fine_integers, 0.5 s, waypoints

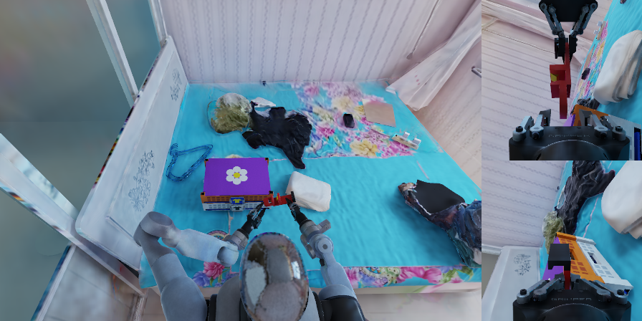R 526 -177 222, 92 31 -25, -16 -28 -95, 9. L 504 -59 199, 79 -61 4, -16 -27 -95, 43. Camera -120 66 1236, 67 -1 -74, -2 -100 0
52642,-17725,22224,-16972,9628,-10103,866,50412,-5868,19911,-11165,15723,-19097,4330

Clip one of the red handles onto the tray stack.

52641,-17720,22219,-16968,9634,-10098,0,52556,-7597,20247,-11171,15729,-19217,4250
